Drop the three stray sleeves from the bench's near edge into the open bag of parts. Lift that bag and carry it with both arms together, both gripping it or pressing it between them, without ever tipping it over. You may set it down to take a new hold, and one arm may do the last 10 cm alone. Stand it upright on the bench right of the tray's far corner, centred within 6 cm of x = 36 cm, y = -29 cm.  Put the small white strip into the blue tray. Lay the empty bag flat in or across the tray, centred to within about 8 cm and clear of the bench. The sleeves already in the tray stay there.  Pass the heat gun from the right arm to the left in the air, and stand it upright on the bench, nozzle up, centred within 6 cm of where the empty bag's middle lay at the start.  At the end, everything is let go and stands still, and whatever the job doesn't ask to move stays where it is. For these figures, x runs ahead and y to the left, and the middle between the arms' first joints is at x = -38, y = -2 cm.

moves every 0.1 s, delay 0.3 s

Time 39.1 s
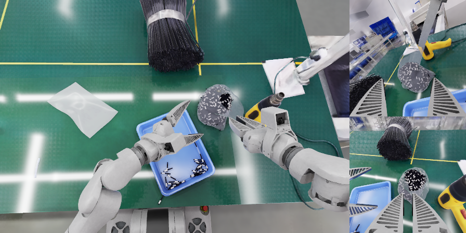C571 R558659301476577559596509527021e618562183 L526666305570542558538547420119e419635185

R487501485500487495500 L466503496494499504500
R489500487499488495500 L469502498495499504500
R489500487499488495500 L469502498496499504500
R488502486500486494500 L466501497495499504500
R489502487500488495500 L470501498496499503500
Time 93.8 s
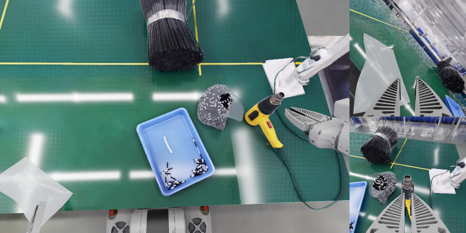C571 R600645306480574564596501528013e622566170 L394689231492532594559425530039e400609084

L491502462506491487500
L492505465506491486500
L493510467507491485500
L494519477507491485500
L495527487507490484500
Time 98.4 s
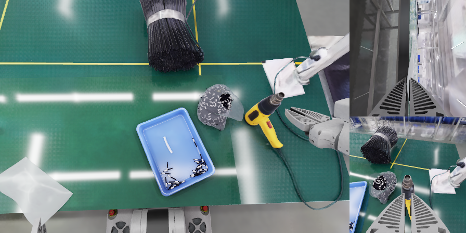C571 R600645306480574564596501528013e622566170 L386706220472514595496401513006e419626086

L506453503
L514445506500503500500
L520450508500507500505
L527468512500511500500
L533485516500514500500e485493501
L534495518500516500500
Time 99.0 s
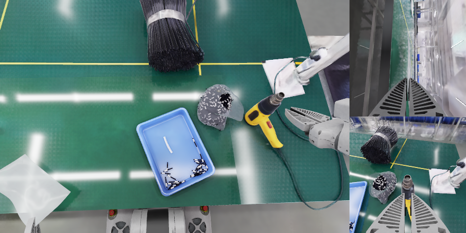C571 R600645306480574564596501528013e622566170 L389690222474514596496401514004e419619080

L535496519501517500500
L534499519500517500500
L533498519500516500500
L534498519501516500500
L534499519501516499500
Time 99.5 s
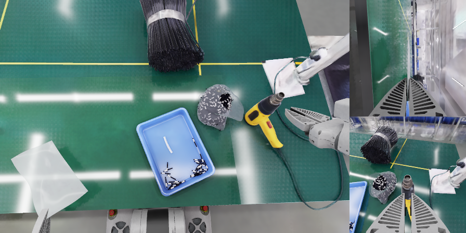C571 R600645306480574564596501528013e622566170 L404684231498514599500401514003e410615081

L533498520500516499500
L534498519500517500500
L534498519501517500500
L534498519501516500500e484509532
L533496520501516500500e485510534
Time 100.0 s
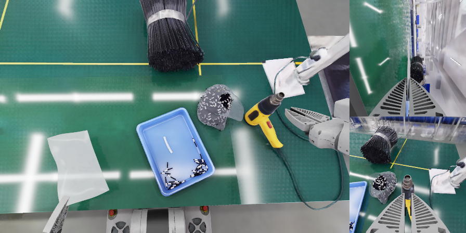C571 R600645306480574564596501528013e622566170 L420683240525514596503401514003e397617092

L534497519500517500500
L533497519500517500500
L531496520501516500500
L530496520501516500500
L530495521501516500500
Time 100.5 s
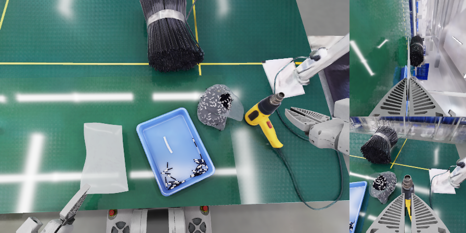C571 R600645306480574564596501528013e622566170 L436684249551514585507401513003e388620109

L530494522501516500500
L529493522502516501500
L528492523502515501500
L528491524502515500500
L529491524502515499500
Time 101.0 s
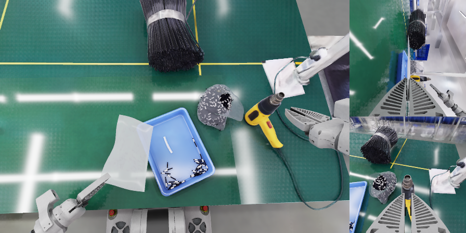C571 R600645306480574564596501528013e622566170 L453684258573515567509401511003e383623134

L528489526502515499500
L529489526501515500500
L527489526502513500500
L517488520502508499500
L513495516501505498500
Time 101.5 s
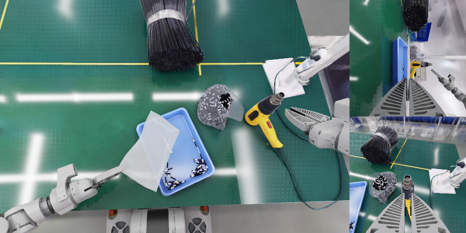C571 R600645306480574564596501528013e622566170 L468685266588515545513401508003e386623162

L514505509500504499500
L514504510501503499500
L511502509
L507503507
L505505504e508496512
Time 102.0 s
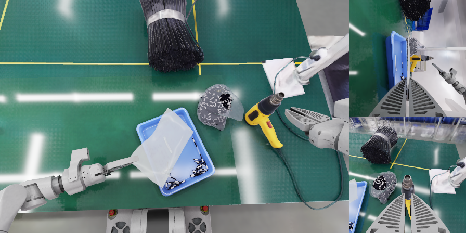C571 R600645306480574564596501528013e622566170 L476686272593514533513401506003e393620184

L504506502e507496511
L501501505
L502501503
L504503501
L503505501
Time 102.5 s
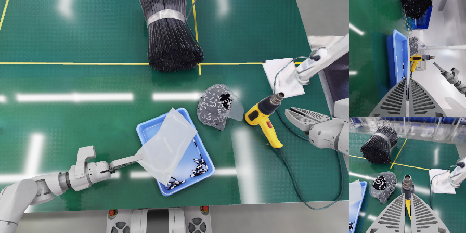C571 R600645306480574564596501528013e622566170 L479689274594514532513401505003e398618191

L503503501
L502501501
hold
hold
hold
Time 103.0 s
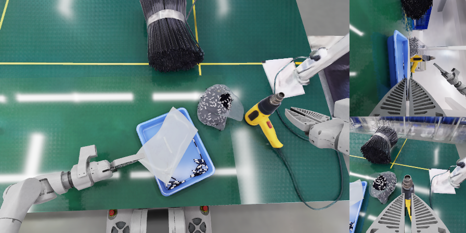C571 R600645306480574564596501528013e622566170 L480690275594513533512401505003e400618193

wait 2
R500500500500500499540 L500501499500501501540
R500500500500500499540 L500501499500501501540
R500500500500500500540 L500498501500500500540
R501500500500500500540 L500499500499500499540
R500500500500500500540 L500499499499500499532
R500500500500500500523 L500500500500500500516
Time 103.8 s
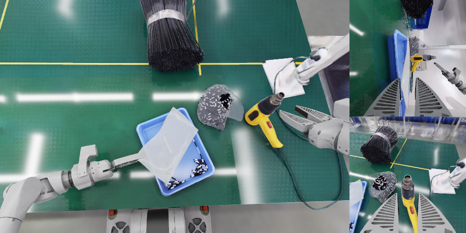C571 R600645306481574564596501528055e622566170 L481691275594514532513401504043e400618193

R500500500500500500508
hold
hold
hold
R500507505 L487500497
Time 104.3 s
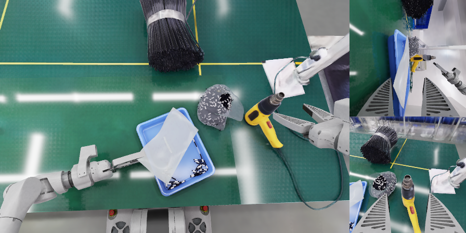C571 R600645306481574564596501528099e622566170 L481691275594514532513401505079e400618193

R499513510500501499500 L475500493
R497519515 L469494491503499503500
R496523516 L471484491506499505500
R496523515 L481477486509500506500
R496522513 L490474486510499508500
R496517511 L495478487509499507500
R495519513 L498481485511499508500
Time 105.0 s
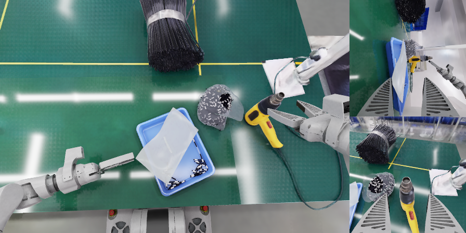C571 R599652312482574565596500527099e620564177 L470684273593514534516401498079e391616184

R494521517 L500476489514498509500
R494525517 L504475487516498510500
R494526516 L505479486515499510500
R496517510 L506481486515499510500
R498508503 L507481488516498510500e491492468
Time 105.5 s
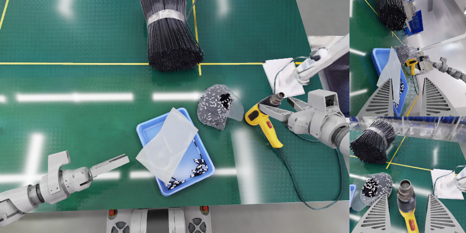C571 R597660319482574565596500527099e617565185 L468668270589519542530407477079e378612163

R498501501 L508482487516498510500e493494468
R498499501 L509482486515498509500
R498499502 L508481488515498510500
L508481488515498510500
L509480488515498509500
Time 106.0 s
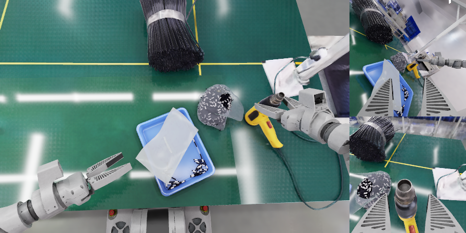C571 R596666322482575564596499528099e615566190 L471655267583521551547425454079e373607148

L509480489515498509500
L508478490516498509500
L508477490516498509500
L508477490516497509500
L508476490516497508500e503504480
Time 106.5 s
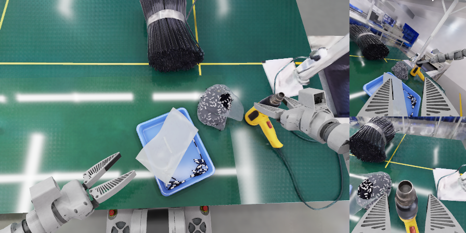C571 R596666323482574564596500528099e615566190 L474643263577520561561450439079e371603137

L508477491514498507500e503505483
L506480494512498506500
L504484495510499505500
L502490497506499503500
L502492498505499503500
